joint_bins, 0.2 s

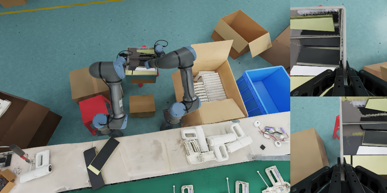R joints 82 -130 -108 -3 89 0, -670 -78 718, -48 8 -88, 16 99 1, 7. L joints 106 -129 -103 -17 80 24, -714 289 716, -38 8 -92, 19 98 0, 7. Camera 324 -2 2049, -40 6 -92, 14 99 0

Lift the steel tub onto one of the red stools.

128 128 130 126 128 129 0 127 128 130 126 128 127 0
